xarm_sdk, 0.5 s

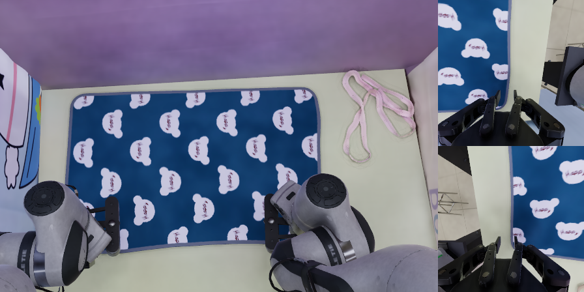R 272 -165 65, -18 0 -98, 98 -8 -18, 37. L 290 326 66, -18 1 -98, -98 -5 17, 38. Camera 201 30 1223, 26 -2 -96, -6 -100 0
right.set_servo_cartesian([271.9, -164.6, 65.2, -169.9, 0.9, 85.6])
right.set_gripper_position(356)
left.set_servo_cartesian([290.3, 326.2, 65.7, 169.9, 1.1, -87.1])
left.set_gripper_position(364)

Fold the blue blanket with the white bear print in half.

right.set_servo_cartesian([273.9, -164.4, 56.6, -169.8, -0.1, 89.1])
right.set_gripper_position(361)
left.set_servo_cartesian([290.5, 326.0, 57.9, 169.9, 0.1, -91.2])
left.set_gripper_position(359)
